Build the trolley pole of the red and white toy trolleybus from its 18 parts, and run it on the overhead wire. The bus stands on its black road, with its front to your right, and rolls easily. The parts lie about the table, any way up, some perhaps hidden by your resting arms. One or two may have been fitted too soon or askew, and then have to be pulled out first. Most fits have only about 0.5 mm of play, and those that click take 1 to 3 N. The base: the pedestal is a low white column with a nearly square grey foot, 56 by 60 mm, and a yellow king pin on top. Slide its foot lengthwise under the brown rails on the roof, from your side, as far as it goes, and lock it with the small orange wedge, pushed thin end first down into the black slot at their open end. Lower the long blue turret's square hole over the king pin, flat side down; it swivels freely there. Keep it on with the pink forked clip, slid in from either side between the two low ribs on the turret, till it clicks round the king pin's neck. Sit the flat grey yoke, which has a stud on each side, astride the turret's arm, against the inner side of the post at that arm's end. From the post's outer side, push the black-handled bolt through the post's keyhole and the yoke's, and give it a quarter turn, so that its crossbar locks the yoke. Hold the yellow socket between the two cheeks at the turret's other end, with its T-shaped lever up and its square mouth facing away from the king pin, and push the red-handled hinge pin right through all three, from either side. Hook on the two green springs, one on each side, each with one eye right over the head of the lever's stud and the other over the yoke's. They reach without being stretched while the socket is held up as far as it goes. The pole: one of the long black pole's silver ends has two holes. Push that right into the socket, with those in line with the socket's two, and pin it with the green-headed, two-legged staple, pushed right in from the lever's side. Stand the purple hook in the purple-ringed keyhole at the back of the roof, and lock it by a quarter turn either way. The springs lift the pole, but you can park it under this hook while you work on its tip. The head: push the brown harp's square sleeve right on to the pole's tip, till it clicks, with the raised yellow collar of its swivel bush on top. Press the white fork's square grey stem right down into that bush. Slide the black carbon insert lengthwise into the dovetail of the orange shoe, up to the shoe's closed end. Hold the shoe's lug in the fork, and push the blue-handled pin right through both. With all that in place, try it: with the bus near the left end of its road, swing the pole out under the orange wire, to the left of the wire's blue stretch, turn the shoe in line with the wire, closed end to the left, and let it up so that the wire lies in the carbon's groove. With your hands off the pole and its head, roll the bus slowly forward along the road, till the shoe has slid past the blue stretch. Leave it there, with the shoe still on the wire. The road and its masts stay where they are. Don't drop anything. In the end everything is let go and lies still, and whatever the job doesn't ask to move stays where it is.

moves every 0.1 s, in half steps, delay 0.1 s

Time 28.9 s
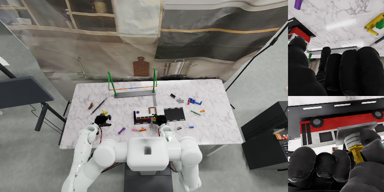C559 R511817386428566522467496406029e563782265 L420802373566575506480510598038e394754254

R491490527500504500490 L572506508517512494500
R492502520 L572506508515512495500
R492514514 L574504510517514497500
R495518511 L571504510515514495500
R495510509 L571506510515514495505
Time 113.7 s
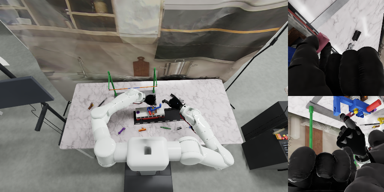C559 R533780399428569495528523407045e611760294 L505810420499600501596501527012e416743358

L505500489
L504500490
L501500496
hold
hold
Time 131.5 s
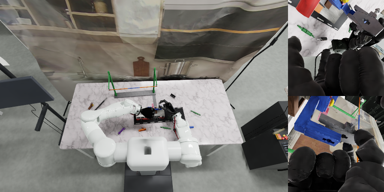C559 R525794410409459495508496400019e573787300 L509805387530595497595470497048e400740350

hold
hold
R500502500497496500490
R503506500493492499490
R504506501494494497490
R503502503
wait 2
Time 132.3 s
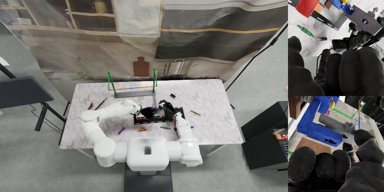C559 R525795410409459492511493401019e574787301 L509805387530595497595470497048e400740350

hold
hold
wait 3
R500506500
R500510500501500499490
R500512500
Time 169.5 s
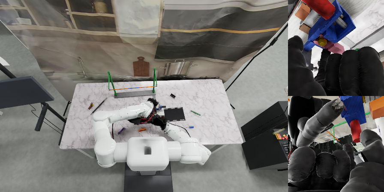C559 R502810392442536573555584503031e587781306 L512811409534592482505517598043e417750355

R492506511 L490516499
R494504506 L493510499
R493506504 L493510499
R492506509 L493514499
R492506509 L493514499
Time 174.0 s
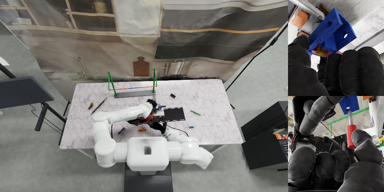C559 R501811383442537573557582503014e589780300 L511814408533593483505517598032e416752354

hold
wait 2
L500500500500500500516
L500500500500500500516
L500500500500500500513
L504496501
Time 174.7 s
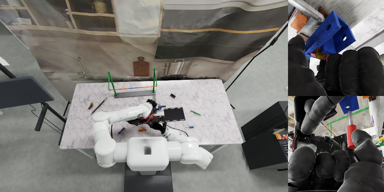C559 R500811383442537573557582503014e589780300 L510815408533593482504517598041e416752354

L504494501
L504494501
L503496500
L503496500
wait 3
L504482501
L506464503
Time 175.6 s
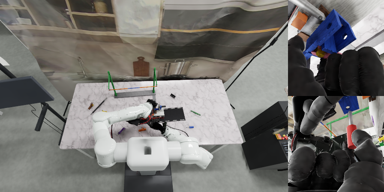C559 R500811383442537573557582503014e589780300 L511814408533593482505517598042e416751354

L507454504
L509454503
L504472501
L503490500
hold
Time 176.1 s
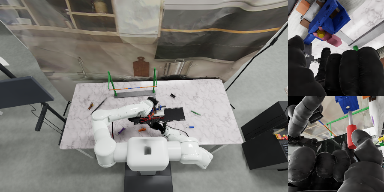C559 R500811383442537573557582503014e589780300 L512806409533593483505517598042e416749355

hold
Le505526489
Le509552476
L504504496e513564466
L503502497e516558469
L497502500
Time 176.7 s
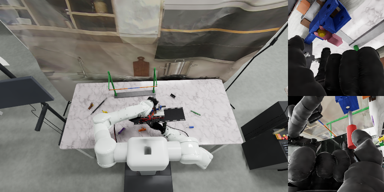C559 R500811383442537573557582503014e589780300 L513805408533593483506516598042e417755352

L492502503
L490502504
L493502504
L496502502
hold
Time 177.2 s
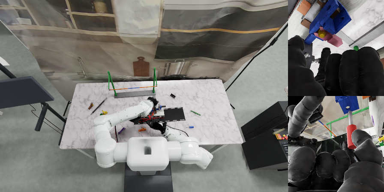C559 R500811383442537573557582503014e589780300 L512806409534593482505517598042e418759350

hold
hold
hold
hold
L473480499496486496500
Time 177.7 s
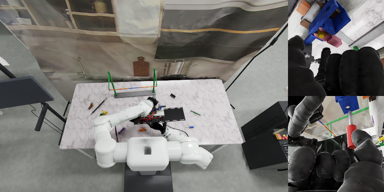C559 R500811383442537573557582503014e589780300 L512806409533593482505517598042e417759349

L446460501491472492500
L432450504491466489500
L431452503494468489500
L429468501497474492500
L428484500498478493500
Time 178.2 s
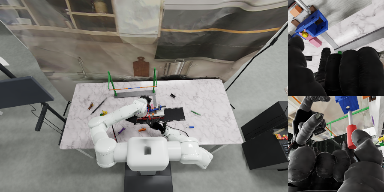C559 R500811383442537573557582503014e589780300 L498797409544589486483524596042e409758346

L449494498498484496500
L449506498500488497500e472518462
L439514497503490497500e465522450
L436520494503488497500
L438520496504490498500
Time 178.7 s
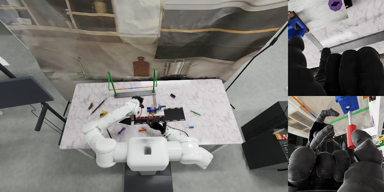C559 R500811383442537573557582503014e589780300 L483797409549587493471524593042e400759337

L435524496504490498500
L432526496504490501500
L431526494504490501500
L431526494504490498500e472508440
L432526496504492498500e475508440
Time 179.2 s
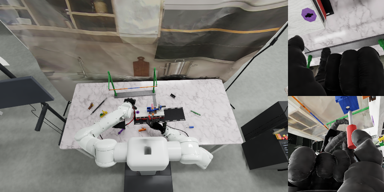C559 R500811383442537573557582503014e589780300 L466803409549587501463520591042e391759325

L432528496504490498500
L429528496506490500500
L431528494504490501500
L431528494504490501500
L428528497506490500500
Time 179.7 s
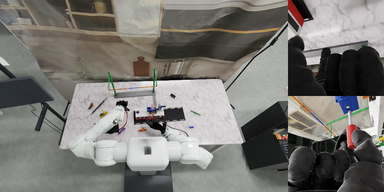C559 R500811383442537573557582503014e589780300 L450809408550586510456516589042e385758312

L426528496504490501500
L426530496504490501500
L426528496504490501500
L426530496504490501500
L428528497504490501500
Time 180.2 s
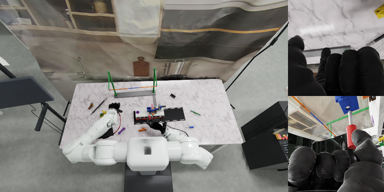C559 R500811383442537573557582503014e589780300 L432815408549585518449511585042e380754303

L426530496503490500500
L426528496504490501500
L426528496504490501500
L428528494506490500500
L426526496504490501500
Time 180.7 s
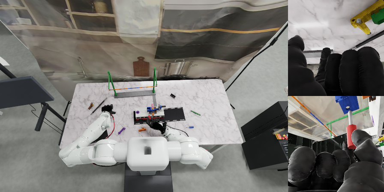C559 R500811383442537573557582503014e589780300 L415822408548584526442508581042e378751298

L428528494504490501500
L428526497506490500500
L432526496503490500500
L453516497501492501500
L465512499
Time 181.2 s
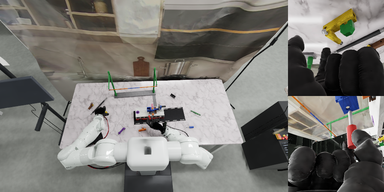C559 R500811383442537573557582503014e589780300 L399828407546582533436505577042e377750294

L466512501503496500500
L465512499503494500500
L472512498
L479508499503496500500
L482506499
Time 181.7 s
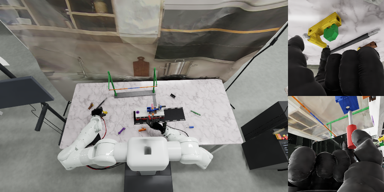C559 R500811383442537573557582503014e589780300 L392831407545582536434503575042e378751293

L484506499
L483506500
L484504502501496501500
L486504500
L493500502
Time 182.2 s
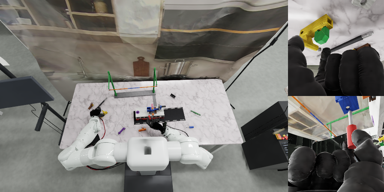C559 R500811383442537573557582503014e589780300 L388832406544581538432503573042e378752293

L496500502
hold
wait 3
L499514499497498500492
L499528499494496500492
L500532497494496500500
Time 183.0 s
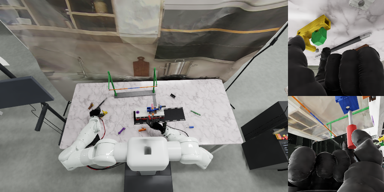C559 R500811383442537573557582503014e589780300 L387834407543582538431503572038e379753293

L499524499
L499520499
L500518497497500500500
L501514499
L500514500
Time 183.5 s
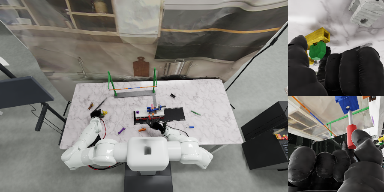C559 R500811383442537573557582503014e589780300 L387840406543583536430505571036e381756294

L500516500
L500514500
L500508500500500500465
L501502499500500500465
L500502497500500500487
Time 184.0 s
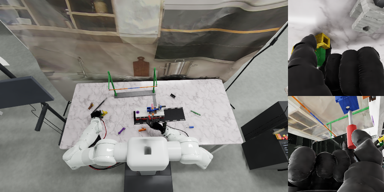C559 R500811383442537573557582503014e589780300 L387842406543583536430505571017e382758295

L500502497500500500487
L501500499500500500487
hold
hold
hold
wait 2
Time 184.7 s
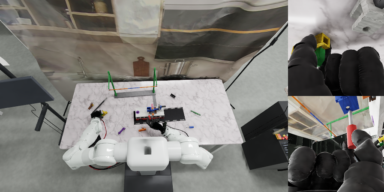C559 R500811383442537573557582503014e589780300 L387842406543583536430505571017e381758295

L500486500
L500472500
L497460503
L497460503
L499474501
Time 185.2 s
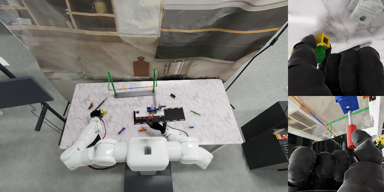C559 R500811383442537573557582503014e589780300 L387837406543583536430506571017e380755294

L500490503
hold
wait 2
L527486501499504504490
L554474502496510507490
L571468504497514506490
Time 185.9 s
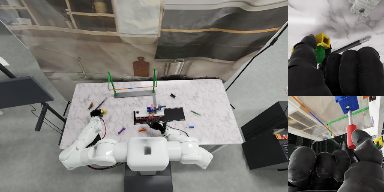C559 R500811383442537573557582503014e589780300 L390834406542584534431505572017e378752294

L569468503497514506490
L569468500497514506490
L568468501497514506490
L568468501497514506490
L569466503497514506490
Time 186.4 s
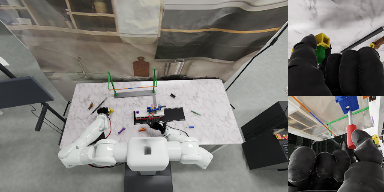C559 R500811383442537573557582503014e589780300 L407827405540588526440504580017e377751297

L568468504497512506490
L568468504500512506490
L572468503499514504490
L571468501497514506490
L569466503497514506490
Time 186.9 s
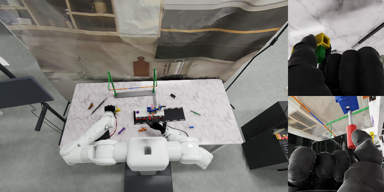C559 R500811383442537573557582503014e589780300 L423820405537591519449503586017e378752301

L572466503499514504490
L569466503499512504490
L571468501497512506490
L572466503497514506490
L572466503499514504490
